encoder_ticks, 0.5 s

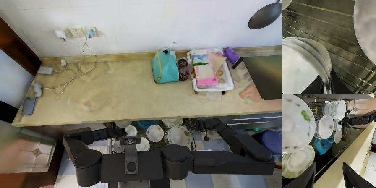R joints -39 97 83 -95 45 -32 -58, 215 -413 3, 4 78 -62, 4 62 78, 45. L joints 37 -37 -95 97 -55 -35 3, 262 86 -270, 11 -47 -88, -17 86 -48, 9. Camera -11 -49 1021, 46 -2 -89, -7 -100 -1
1606,3147,2991,963,2564,1684,1383,45,2468,1631,970,3151,1421,1652,2080,9

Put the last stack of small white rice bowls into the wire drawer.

1606,3147,2991,963,2564,1684,1383,46,2466,1632,970,3151,1421,1648,2081,41
